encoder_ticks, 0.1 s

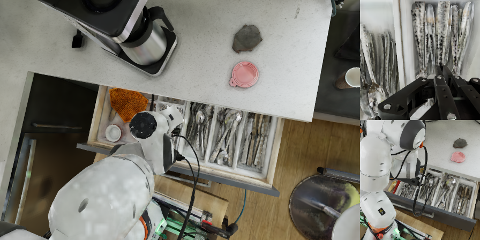R joints -26 15 22 -162 -33 174 21, 345 35 -91, 0 3 -100, -10 99 3, 7. Camera 384 -153 753, 1 18 -98, 33 -93 -16
1748,2214,2296,210,1673,4032,2288,7

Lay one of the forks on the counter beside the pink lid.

1727,2171,2319,186,1696,4011,2258,0
